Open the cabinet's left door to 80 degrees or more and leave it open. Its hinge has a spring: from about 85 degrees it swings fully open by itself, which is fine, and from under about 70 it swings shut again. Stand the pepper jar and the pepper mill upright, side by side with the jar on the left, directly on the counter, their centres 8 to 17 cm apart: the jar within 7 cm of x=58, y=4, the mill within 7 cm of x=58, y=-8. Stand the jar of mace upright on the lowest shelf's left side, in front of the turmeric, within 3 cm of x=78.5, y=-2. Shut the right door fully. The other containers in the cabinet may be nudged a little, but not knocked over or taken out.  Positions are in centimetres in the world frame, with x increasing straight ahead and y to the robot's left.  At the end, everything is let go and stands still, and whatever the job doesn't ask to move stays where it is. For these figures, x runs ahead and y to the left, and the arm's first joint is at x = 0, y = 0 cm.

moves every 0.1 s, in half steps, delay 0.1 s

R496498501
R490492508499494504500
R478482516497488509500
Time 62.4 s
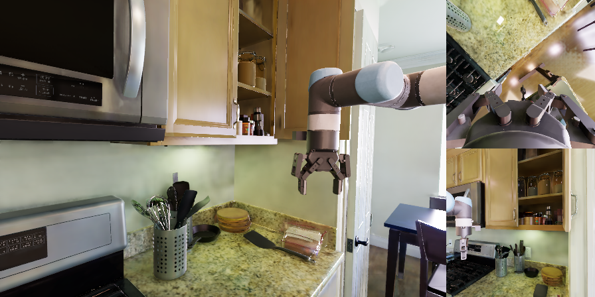C502 R558537385499600500599501512085

R464470525495480516500
R449456538492472522500
R434442549492464528500
R420428563495458535500
R410414577497452541500
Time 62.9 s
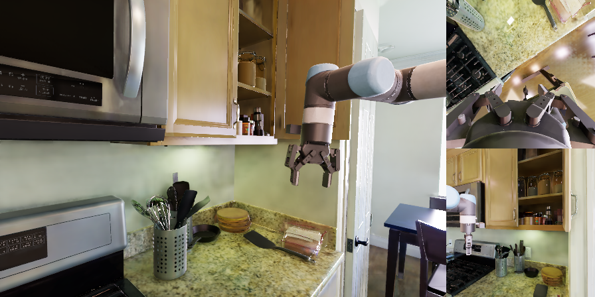C502 R552532389491600498597510523085

R402402590499446549500
R396390605503440554500
R393378616510438560500
R393368629515436564500
R397360638522436566500
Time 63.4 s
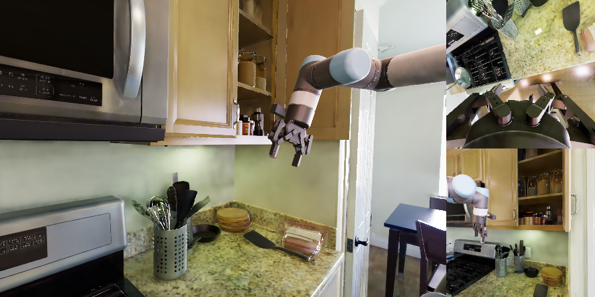C502 R535515405464593491578535552085

R404354648529436568500
R411350655536438570500
R421346661543440572500
R433346664549444570500
R445346664553450571500
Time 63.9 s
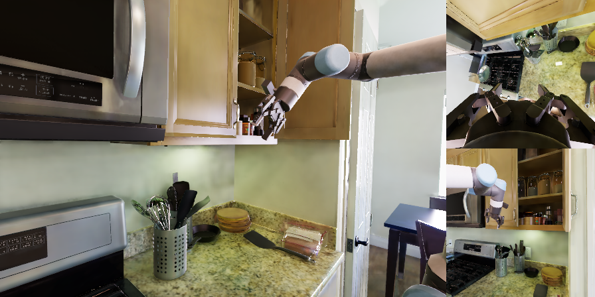C502 R522495425439578489545545577085

R457350662556456568500
R471356658560460564500
R481364650558466561500
R492374640558472554500
R498388627554478549500
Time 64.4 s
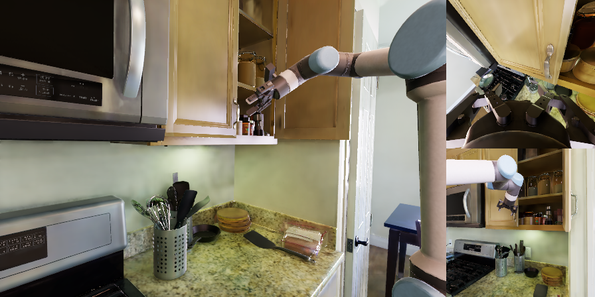C502 R515471451416553492508526596085

R506402612548482543500
R508418594542486537500
R510436575535490528500
R508454556524494521500
R506472536515498514500
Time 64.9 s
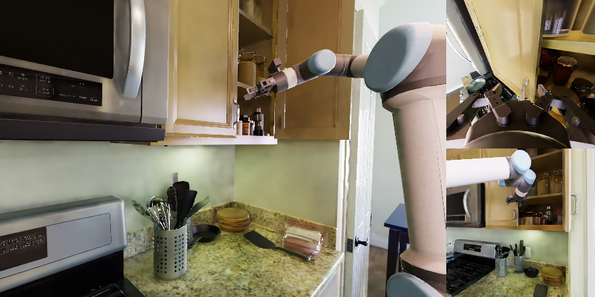C502 R516458464408538495497505600085

R505486521509498508500
R502494512
R503498508
R502502506
R501502504
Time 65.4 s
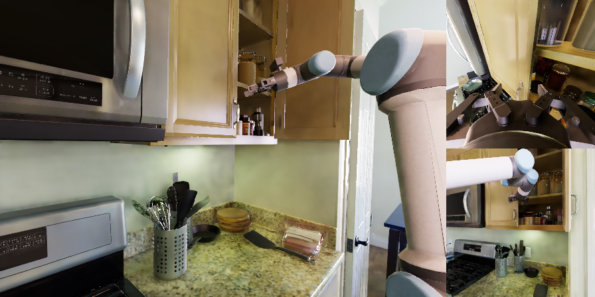C502 R516455468406534496496500600085

R501502504
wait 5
R489500497
R476500498
R465500495
R456502494
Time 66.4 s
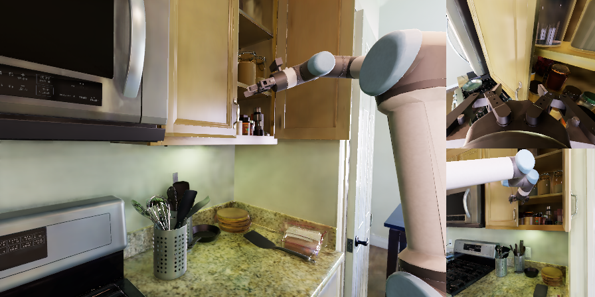C502 R515455468406534497496500600085

R451504493
R449504494
R449504492
R449504492
R453506484
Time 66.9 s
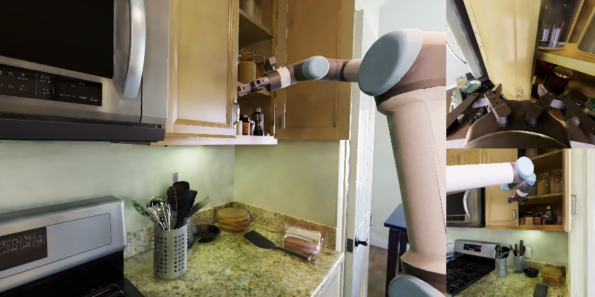C502 R508455468406534497496499600085

R454506477
R462506475497502499500
R481504468
R499502465
R512500460
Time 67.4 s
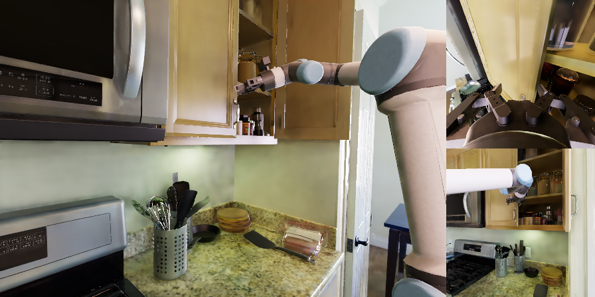C502 R503455465406534497497500600085

R522498459500502500500
R525498456
R526496453
R528496453502502499500
R528496453
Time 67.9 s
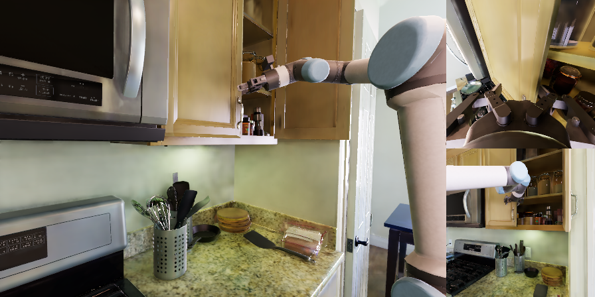C502 R507456461406535498498501600085

R528496453
R528496451500502500500
R528496451
R528496451
R528496451501502502500
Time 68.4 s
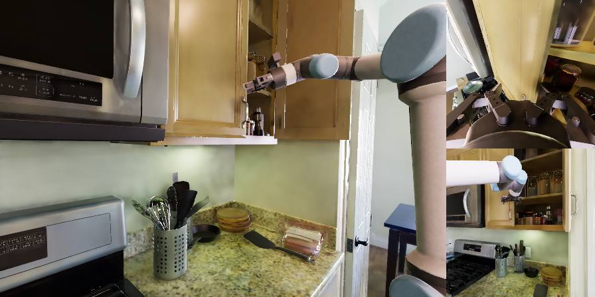C502 R512456455406535499499501600085

R528496451
R525496449
R525496449501502502500
R523496450
R523496450500504500500
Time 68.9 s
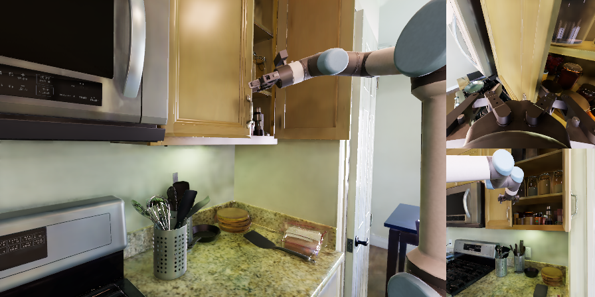C502 R516456449406534500501500600085

R523496450
R523496450
R523498448
R520498447502502499500
R520498447
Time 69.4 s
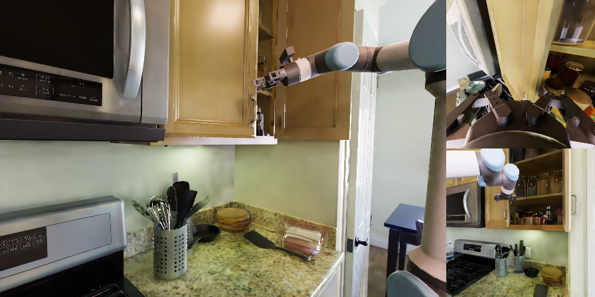C502 R520456442406534502502501600085

R518498447
R518498447502502499500
R518498446
R516498446500504500500
R516498446
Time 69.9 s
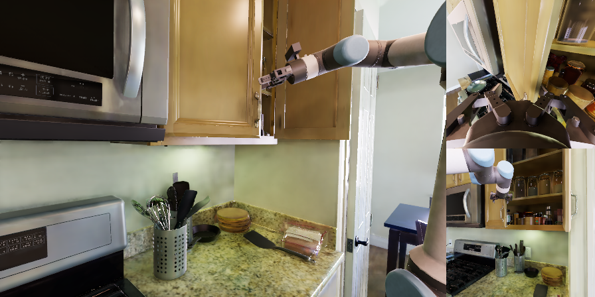C502 R523456435406535503503500600085

R516498446
R514498447
R513498445500502500500
R512498447
R511498446501504502500
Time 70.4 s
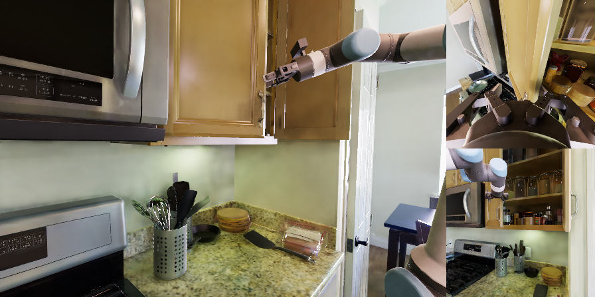C502 R525455428406535505505501600085

R511498446
R511498446
R509498446
R509500446502502499500
R507500445
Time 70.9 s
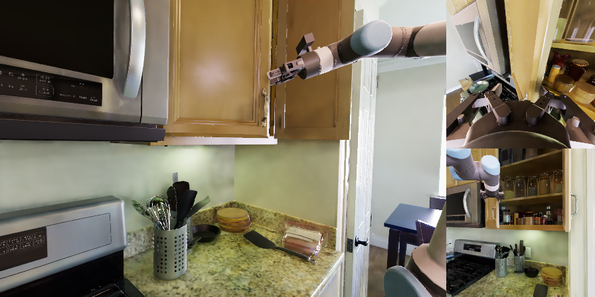C502 R527455422406534506507501600085

R507500445502502499500
R507500445
R505500446500504500500
R505500446
R503500446
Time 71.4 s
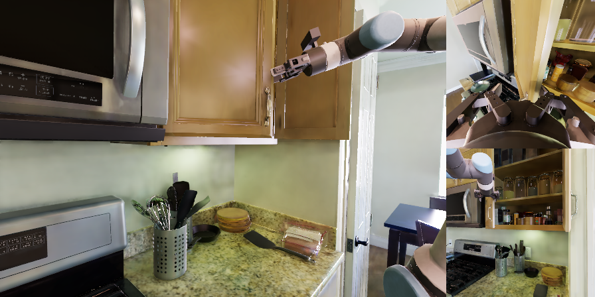C502 R528455415406534507508500600085

R503500446
R503502446500502500500
R501502447
R501502445500504500500
R501502447
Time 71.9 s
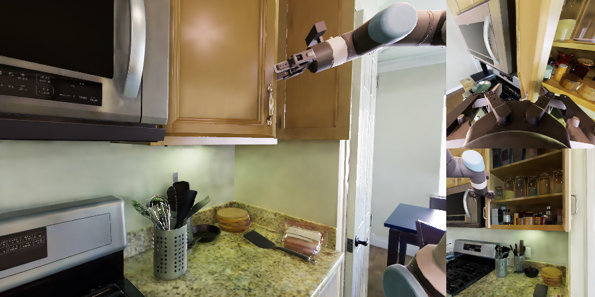C502 R529455407406534508509500600085

R499502446
R499502446
R497502446500504500500
R497502446
R497502446
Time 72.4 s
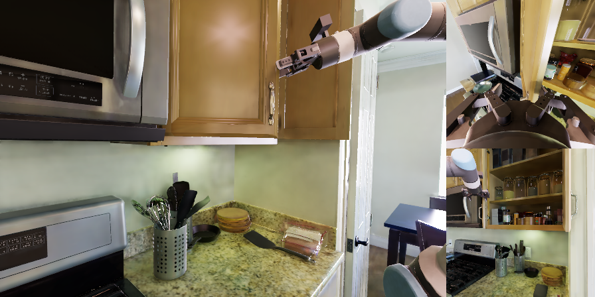C502 R528455400407534510511500599085

R495502447
R495502447
R495502447500502500500
R493502448
R492502446500504500500
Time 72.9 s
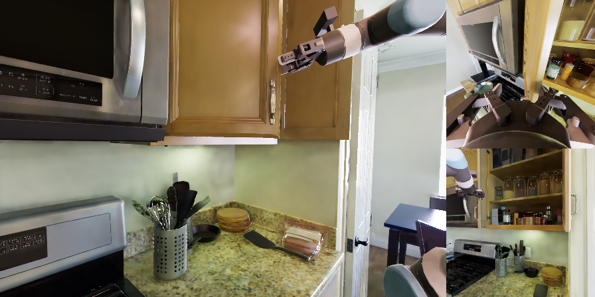C502 R528455392407534511512500599085

R490502446
R490504446
R490504446
R490504446499502498500
R489504447
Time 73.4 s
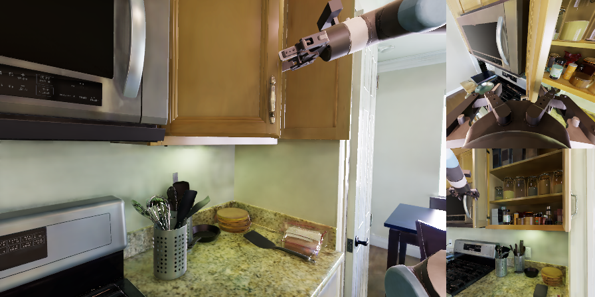C502 R527455385407534513514500599085

R489502447499504498500
R487502448
R487502448
R487502448
R485504448502502499500
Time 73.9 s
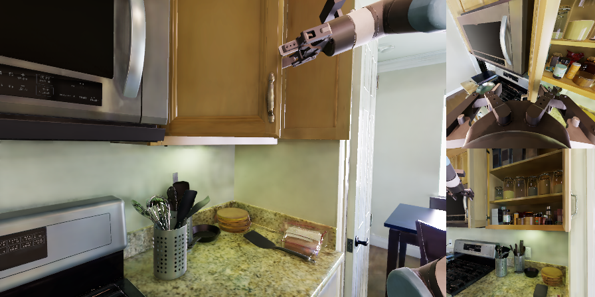C502 R525455378407535514515501599085

R485504448
R483504449502504499500
R483502449
R481502449
R481502449
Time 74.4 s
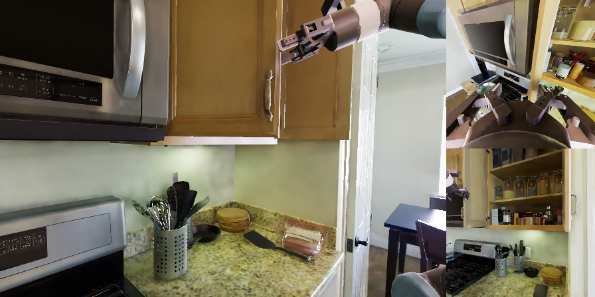C502 R523455371408535516517500599085

R479502450501502502500
R477502451
R477502451500504500500
R477502451
R476502453
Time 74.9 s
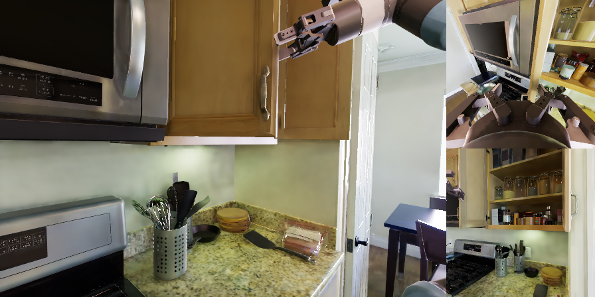C502 R520455365408534517518500598085

R475502456
R475504458498502501500
R480504467
R481504468
R480504471500502500500
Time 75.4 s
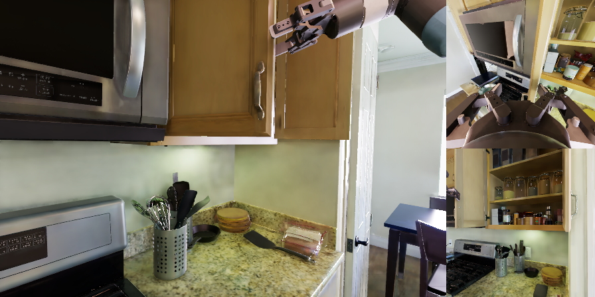C502 R516455358408535518520500598085

R480504473
R480504473
R481504475
R484504476498502501500
R485504480
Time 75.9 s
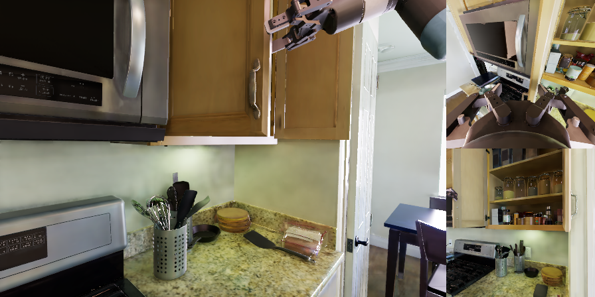C502 R514455354408535519520499598085

R487504481
R488504483
R489504485
R489504487
R489504487
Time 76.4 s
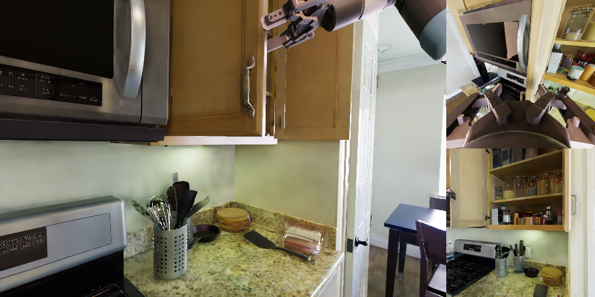C502 R511455352408534520521500598085

R490504489
R492504488500502500500
R492502490
R494502489
R494502489
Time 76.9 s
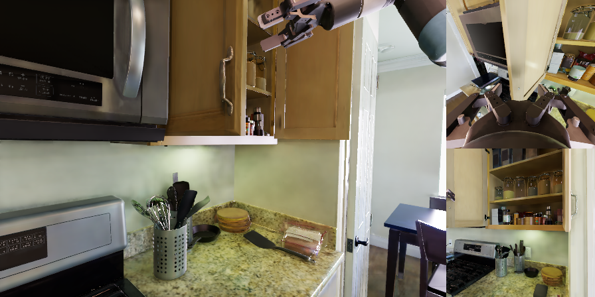C502 R510455350408534520522500598085

R495502491
R495502491
R495502491
R495500491
R495500491
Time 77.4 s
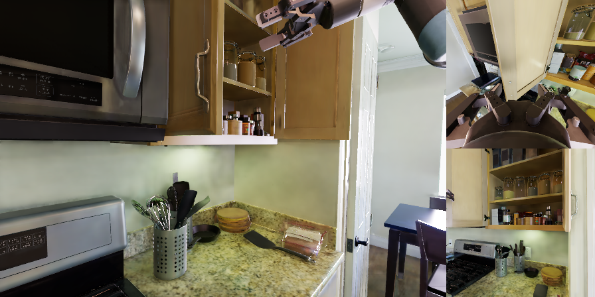C502 R509455349408535521522500598085

R493500492
R493500492
R495500491
R495500491
R497498492
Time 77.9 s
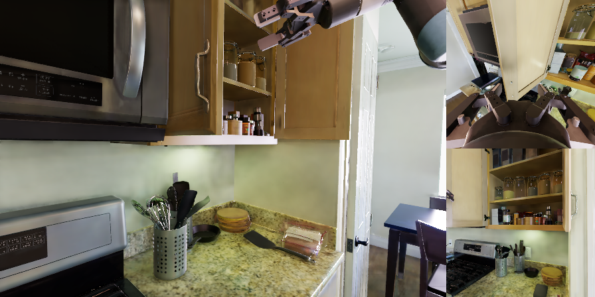C502 R508455349408535521522500598085

R498498494
R499498496
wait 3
R494498513500504500500
R476498554500510500500
R450500616500520500500
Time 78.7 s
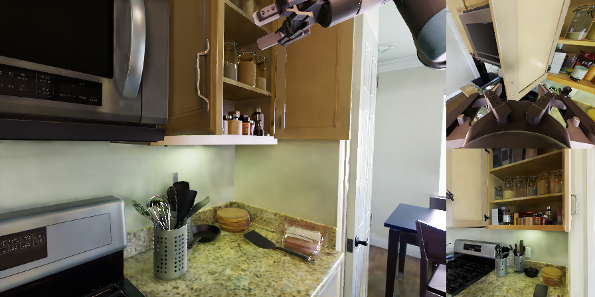C502 R508455349409535521523500597085

R424504688500530500500
R402516761500540500500
R419516723500534500500
R416532765500540500500
R440528699499530498500
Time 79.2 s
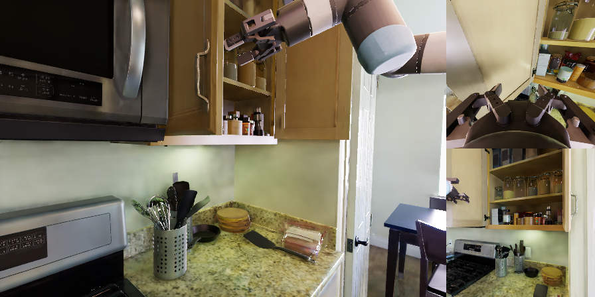C502 R496456378413534535538500593085

R437546745500538500500
R439568782500542500500
R452560735500536500500
R458576757500538500500
R469586753500538500500
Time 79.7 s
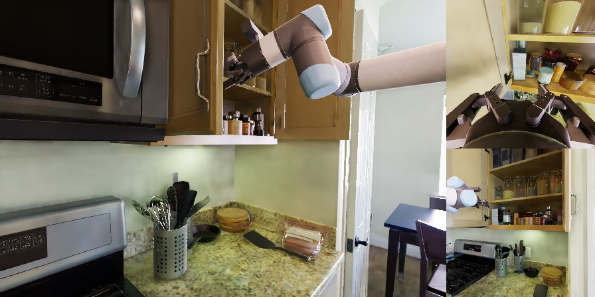C502 R486464414421535551555500584085

R480570697500530500500
R488572683500528500500
R495558641500522500500
R499542597500516500500
R500526563500510500500
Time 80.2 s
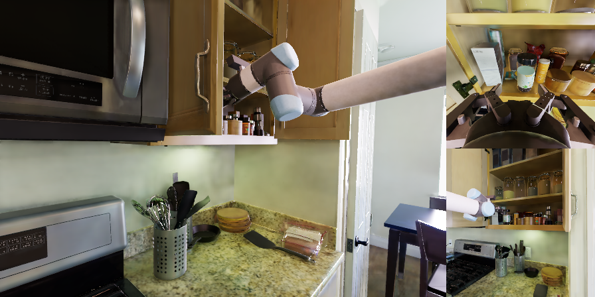C502 R483474442430535562566500575085

R501514535
R503508520
R504504511
R505502509
R504502505
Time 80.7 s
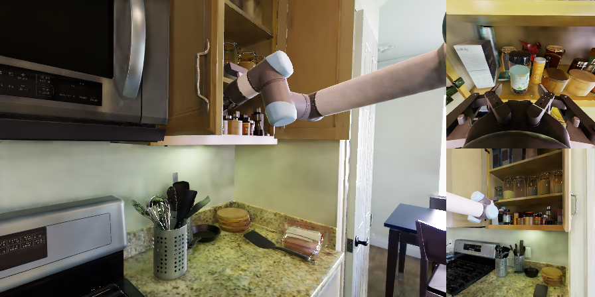C502 R483476446431535564568500573085

R503500503
hold
hold
hold
hold
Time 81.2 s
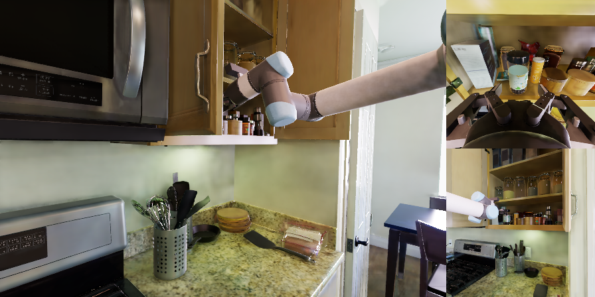C502 R483476446431535564568500573085

hold
R491500505
R480498511
R472498518
R467500520
R463500523
R461500523
R461500523
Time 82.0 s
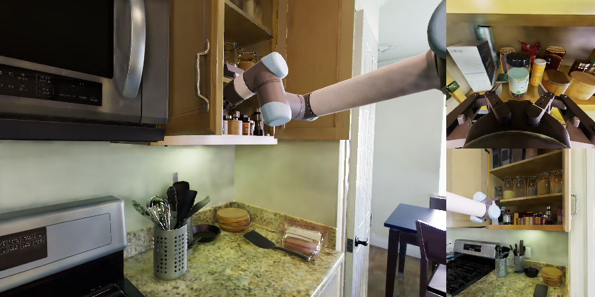C502 R480476449431534564568500573085

R462500525
R470502518
R472502518
R474502517
R476502516
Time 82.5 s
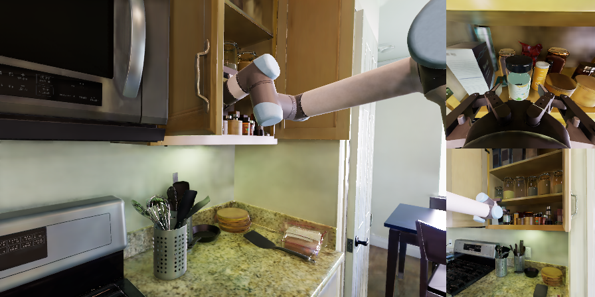C502 R475475453431534564568500573085

R476502516
R476502516
R477502514
R479502513
R481502513
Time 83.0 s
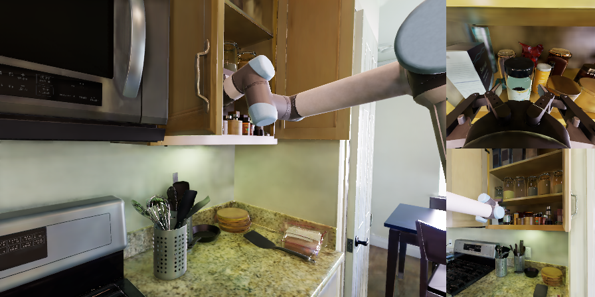C502 R472475456431534564568500573085

R482504510
R484504510
R484504510
R486502509
R487502506
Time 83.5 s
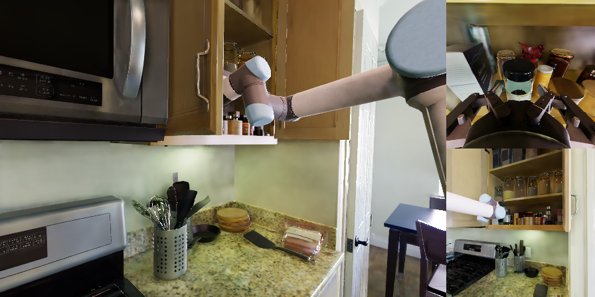C502 R470475457431534564568500573085

R489502506
R489502504
R489504504
R491504503
R491504503
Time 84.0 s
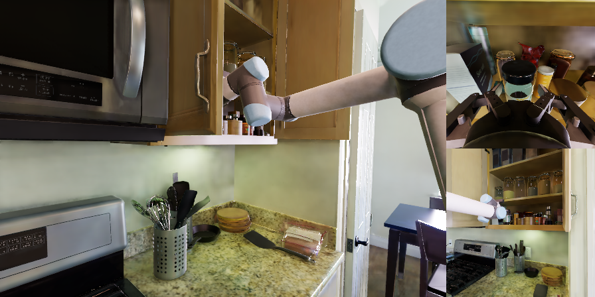C502 R469475458431534564568500573085

R491502503
R491502503
R491502503
R491502503
R491504505
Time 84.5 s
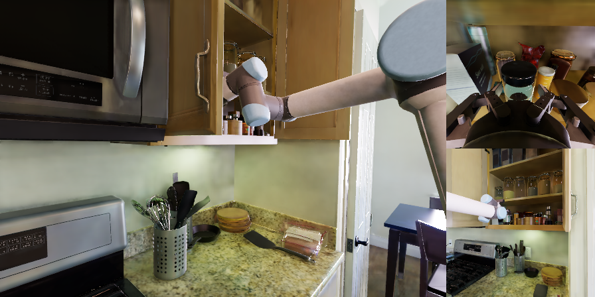C502 R468475459431534564568500573085

R491504505
R491504503
R492502503
R492502501
R494502500
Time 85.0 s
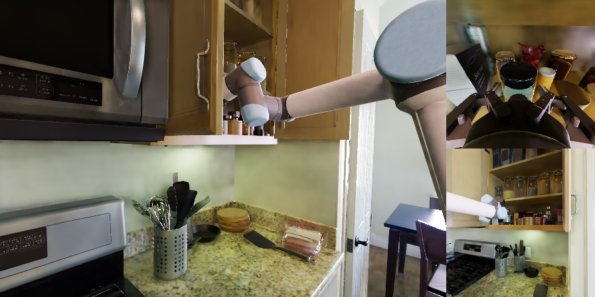C502 R467475460431534564568500573085

R496504499
R496504499
R496504499
R497502499
R497502499
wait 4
R500500500500500500460
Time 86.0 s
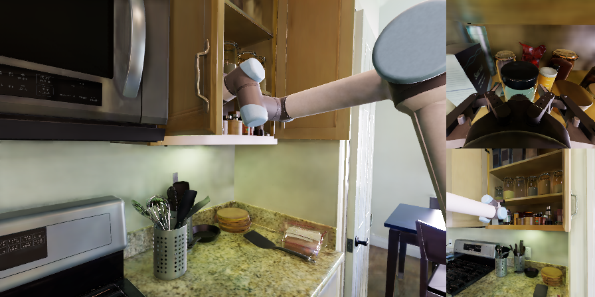C502 R466476460431535564568500573085

R500500500500500500460
R500500500500500500460
hold
R500500500500500500460
R500500500500500500460
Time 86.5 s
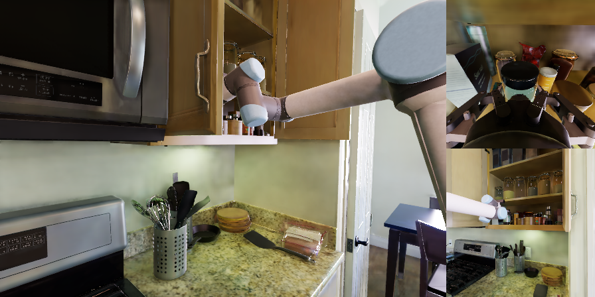C502 R466476460431535564568500573065

R500500500500500500460
R500500500500500500460
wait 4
R503488497
R506478494
R515476487
R523474480
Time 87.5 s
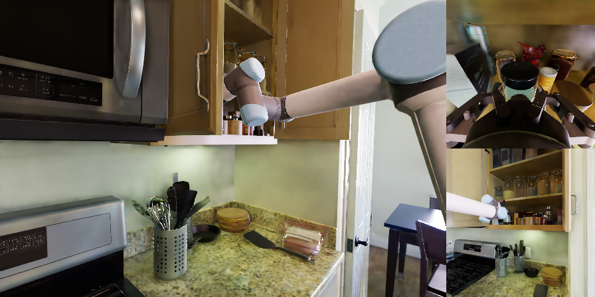C502 R466476460431535564568500573065

R531476473
R536482469
R539488466
R541490465
R541492465
